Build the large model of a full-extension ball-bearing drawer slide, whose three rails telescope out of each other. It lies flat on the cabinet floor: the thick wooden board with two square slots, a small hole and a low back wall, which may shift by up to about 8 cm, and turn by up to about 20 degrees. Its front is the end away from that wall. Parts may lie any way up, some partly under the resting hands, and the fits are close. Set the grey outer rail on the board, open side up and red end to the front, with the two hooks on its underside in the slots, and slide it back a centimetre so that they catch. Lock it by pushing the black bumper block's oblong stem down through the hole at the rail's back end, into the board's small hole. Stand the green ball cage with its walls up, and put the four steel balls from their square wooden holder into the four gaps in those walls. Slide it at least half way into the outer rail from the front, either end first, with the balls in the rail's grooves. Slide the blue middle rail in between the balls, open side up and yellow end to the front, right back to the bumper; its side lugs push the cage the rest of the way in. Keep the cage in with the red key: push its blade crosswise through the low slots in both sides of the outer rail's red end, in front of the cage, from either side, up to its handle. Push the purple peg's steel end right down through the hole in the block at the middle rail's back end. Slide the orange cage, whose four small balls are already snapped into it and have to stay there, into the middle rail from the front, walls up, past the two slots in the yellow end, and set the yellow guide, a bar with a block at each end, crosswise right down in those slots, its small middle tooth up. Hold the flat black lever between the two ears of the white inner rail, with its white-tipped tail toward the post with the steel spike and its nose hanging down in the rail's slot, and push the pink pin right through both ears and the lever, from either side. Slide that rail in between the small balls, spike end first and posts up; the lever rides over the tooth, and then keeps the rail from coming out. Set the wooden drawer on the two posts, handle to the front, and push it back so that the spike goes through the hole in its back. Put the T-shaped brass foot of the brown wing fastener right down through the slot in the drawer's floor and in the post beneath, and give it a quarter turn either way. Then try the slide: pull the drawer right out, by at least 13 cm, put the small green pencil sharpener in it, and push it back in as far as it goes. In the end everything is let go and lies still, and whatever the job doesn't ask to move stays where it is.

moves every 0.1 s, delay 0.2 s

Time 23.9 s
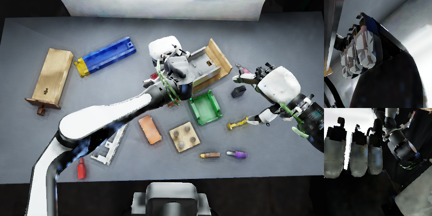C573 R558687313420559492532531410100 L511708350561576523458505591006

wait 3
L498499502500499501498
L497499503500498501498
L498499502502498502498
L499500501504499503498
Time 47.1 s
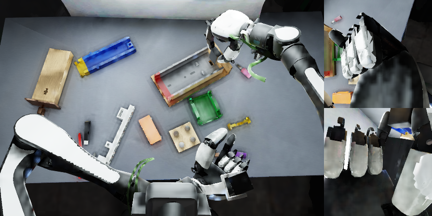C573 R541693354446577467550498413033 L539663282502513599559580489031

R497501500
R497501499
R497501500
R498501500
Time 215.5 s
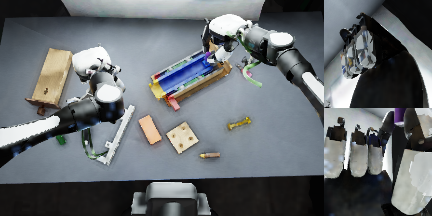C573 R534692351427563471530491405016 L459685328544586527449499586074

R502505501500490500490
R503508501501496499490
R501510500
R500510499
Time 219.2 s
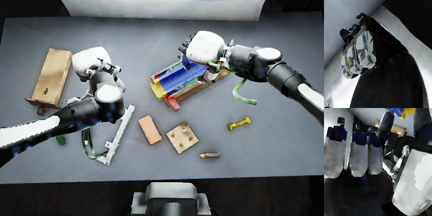C573 R521692336453580461573510432035 L459685328544586527449499586074

R484504476509483498508
R484504475509483498509
R483504475509483497508
R483504475509483497509
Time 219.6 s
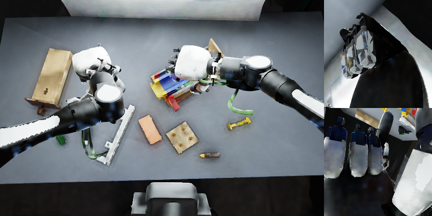C573 R515694327465586463587515453039 L459685328544586527449499586074

R483504475509483497508
R482504475509483497509
R482504475509482497508
R481504474509482498508
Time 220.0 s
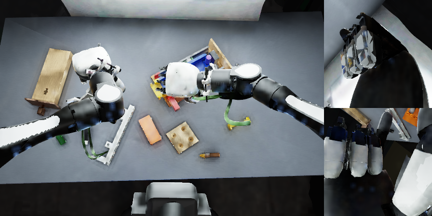C573 R509695319477592469596516476043 L459685328544586527449499586074

R480504474509482498507
R480505474509482497508
R480506474510482497507
R479506474510482498508
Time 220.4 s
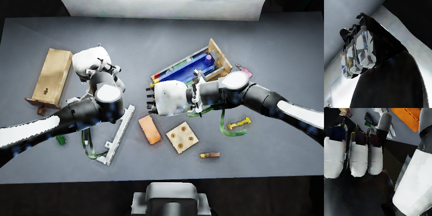C573 R502697310488597478599513501046 L459685328544586527449499586074

R480506474509482498507
R481508475508483497507
R483508478507485498506
R486507482506488499506
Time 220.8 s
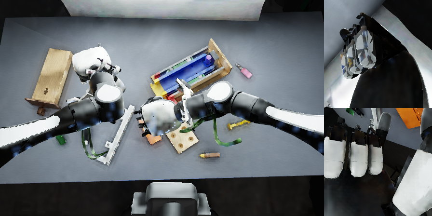C573 R496699302496599490596507526049 L459685328544586527449499586074

R491509487504492499505
R494511491502494499505
R496511493501496499505
R496510495501497499505
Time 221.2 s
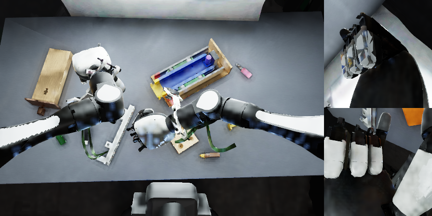C573 R491702296498600497592503540050 L459685328544586527449499586074

R497509496501497499505
R498508496501497499505
R498508497502497499505
R498508497501498499505
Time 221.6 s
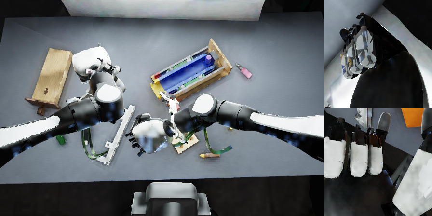C573 R489705294499600499590501543051 L459685328544586527449499586074

R499505497500499499505
R500503498
hold
hold
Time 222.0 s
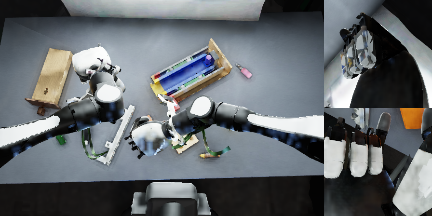C573 R489706293500600500589500546051 L459685328544586527449499586074

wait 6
R501506501
R501510501
R501509500
R500508499
R499507499
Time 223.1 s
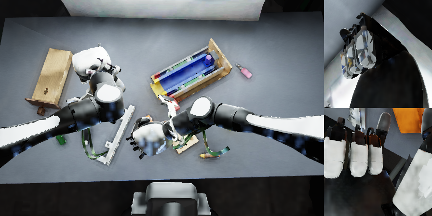C573 R490709294501600501589499546051 L459685328544586527449499586074

R499507499
R499507499
R499507499
R499507499
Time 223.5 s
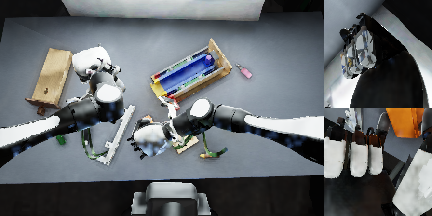C573 R490712294501600501589499546051 L459685328544586527449499586074

R499504499
R499503498499500500460
R499502498500500500460
R499502498500500500460
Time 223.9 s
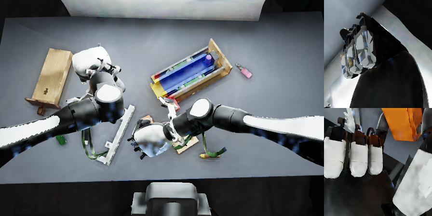C573 R490714294500600501589499546047 L459685328544586527449499586074

R499502498499500500466
R499502498499500500466
R499501498499500500466
R500501498
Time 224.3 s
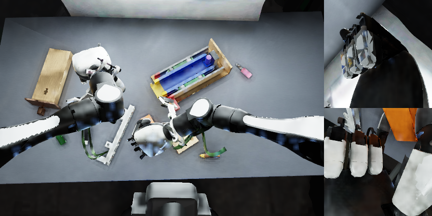C573 R489714294500600501589499546038 L459685328544586527449499586074

R500501498
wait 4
R500488499
R500475499
R501463497498500501490
R503456500498501502490
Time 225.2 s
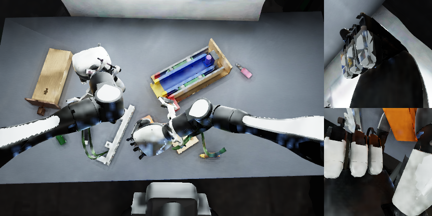C573 R489713292501600498589500545038 L459685328544586527449499586074

R506457501497502501490
R509461495493502501490
R510463488489503501490
R509471491491503501490
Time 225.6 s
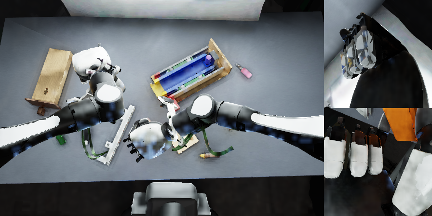C573 R489700288501599489590504544038 L459685328544586527449499586074

R508473489489503501490
R509472484485505500490
R509471481484505501490
R509473482484505502490
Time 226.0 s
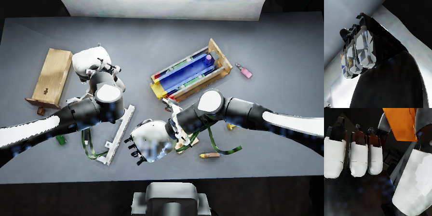C573 R492691281502596471592510539038 L459685328544586527449499586074

R510475483483506501490
R510476484483506501490
R509476485483507501490
R508477485483507501490
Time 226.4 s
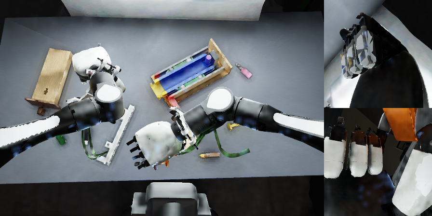C573 R495682271499585447594519528038 L459685328544586527449499586074

R508479487483507501490
R508480487483507501490
R508482489483508501490
R507482490482508501490
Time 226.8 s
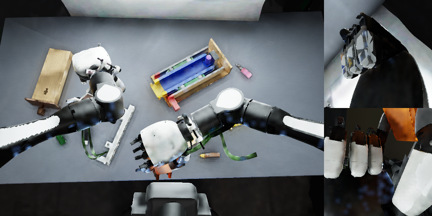C573 R497675263493568427596525514038 L459685328544586527449499586074

R507484493482508501490
R506484494483508501490
R506485496483509501490
R506485497483509501490
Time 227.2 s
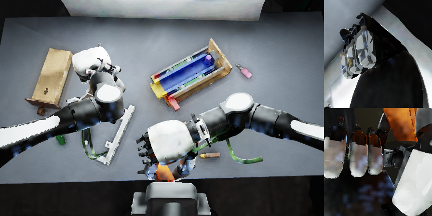C573 R499670258485547413596526498038 L459685328544586527449499586074

R506485499483509501490
R506485501483509501490
R505484503483510501490
R505484505484510501490
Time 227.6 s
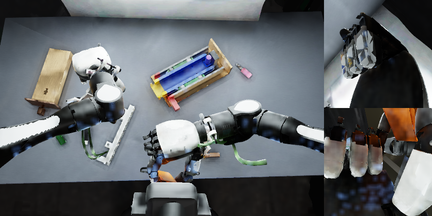C573 R501666255474523406595523480038 L459685328544586527449499586074

R505484507484510502490
R506485509484511502490
R506485511484511502490
R507486513485511502490
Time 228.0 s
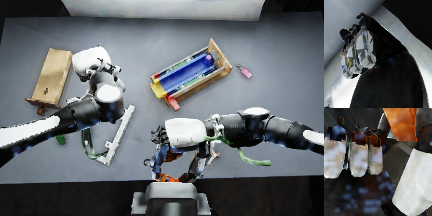C573 R502661256462500407591517463038 L459685328544586527449499586074

R507486515485512502490
R508486516485512501490
R509487518485512501490 L509497494495505499496
R509488520486513502490 L517494488491510498500
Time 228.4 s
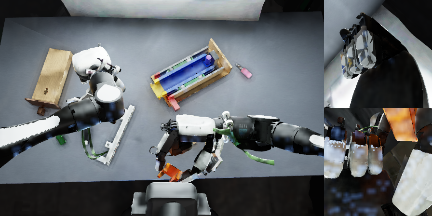C573 R504658260449478417584507446038 L459685328544586527449499586074

R510490522486514502490 L524495484490513495500
R511490522486514502490 L527500481489514494500
R513491524487514502490 L527502479489514494500
R514491525487514502490 L527501478489515494500
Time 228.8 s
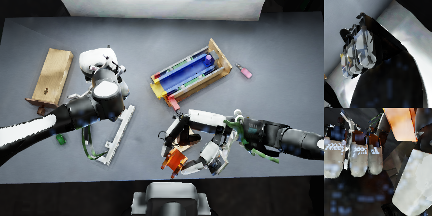C573 R507655267436461434573494432038 L465684323549587510462511592074

R516492526488515502490 L528499477489515493500
R517493527489515502490 L528498476490515492500
R519495528489515502490 L528497475491515492500
R520495528489516501490 L528497474491515491500
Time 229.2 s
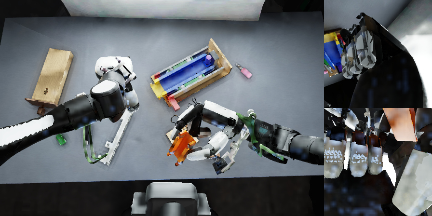C573 R512654276426448457560480422038 L475684314555582485483528595074

R522496528490516501490 L528494474491515490500
R523497528490516501490 L528493474491514490500
R516496519495510501490 L518495484495508494500
R517496518496510501490 L518494483495508493500
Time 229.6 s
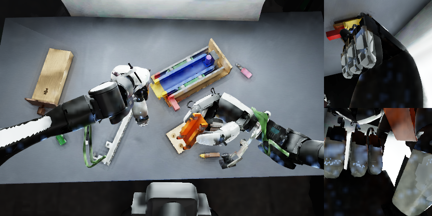C573 R519655286420442483543465417038 L486683304558573463508540591074

R522496523494514501490 L522491478494511491500
R519496519496511501490 L519492482495508492500
R520496518497511501490 L519491482496508492500
R525497522495514501490 L522489479495511491500
